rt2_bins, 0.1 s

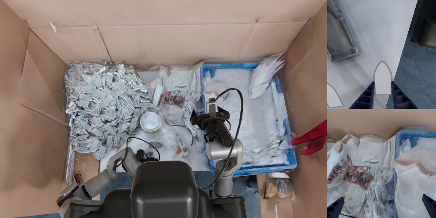R 445 -222 286, 82 12 -56, 14 -99 -1, 103. L 215 131 12, 1 0 -100, -98 -19 -1, 23. Camera 61 -31 1369, 34 0 -94, -3 -100 -1

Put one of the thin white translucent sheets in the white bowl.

0 128 128 128 128 128 128 0 129 127 129 128 127 128 210
